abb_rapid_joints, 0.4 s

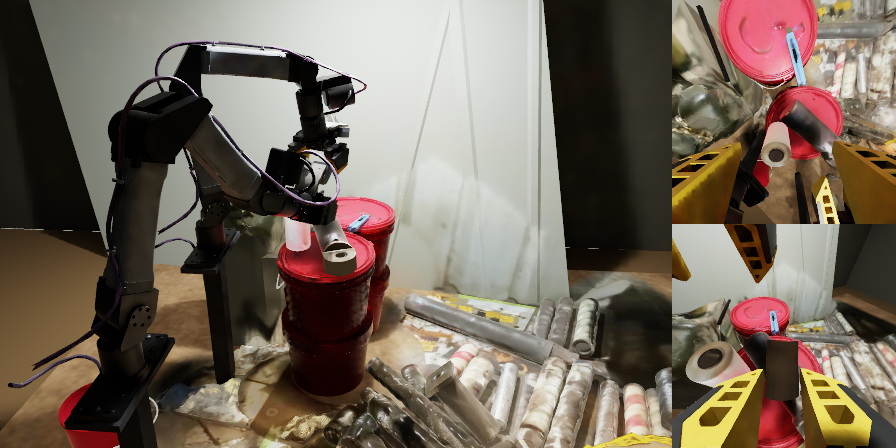R joints 57 106 56 28 -6 -3, 269 209 136, 42 82 -40, 89 -45 1, 30. L joints 19 81 75 -73 -9 -38, 250 339 193, 12 20 -97, 84 -54 0, 87. Camera 385 -867 562, -7 92 -39, 100 8 0
T_ROB_R: MoveAbsJ [56.8,106.4,55.5,27.5,-5.6,-2.8], vmax, fine, tool0;
T_ROB_R: g_MoveTo 30.2;
T_ROB_L: MoveAbsJ [18.7,81.3,75.1,-73.4,-8.6,-38.3], vmax, fine, tool0;
T_ROB_L: g_MoveTo 87.1;

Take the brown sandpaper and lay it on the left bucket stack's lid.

T_ROB_R: MoveAbsJ [59.8,124.3,77.8,26.7,-1.8,-0.7], vmax, fine, tool0;
T_ROB_R: g_MoveTo 26.8;
T_ROB_L: MoveAbsJ [19.8,105.3,98.2,-79.6,-3.2,-42.0], vmax, fine, tool0;
T_ROB_L: g_MoveTo 66.6;
